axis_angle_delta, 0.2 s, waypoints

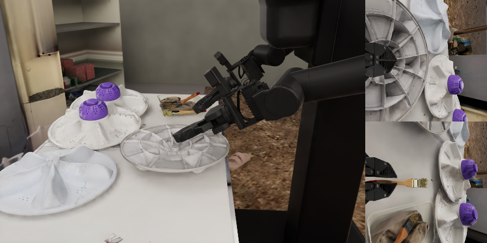R 222 -204 53, 78 18 -60, 22 -98 -1, 11. L 254 125 78, 83 -18 -52, -21 -98 0, 0. Camera 162 928 436, 9 -93 -36, -99 -10 0

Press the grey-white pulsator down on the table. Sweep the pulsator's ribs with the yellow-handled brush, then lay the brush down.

right position: 0.1 0.0 -1.5; rotation: 0.10 -0.47 -0.88 0.8; gripper: 0.0
left position: 0.0 0.0 0.1; rotation: 0.30 0.94 -0.16 0.8
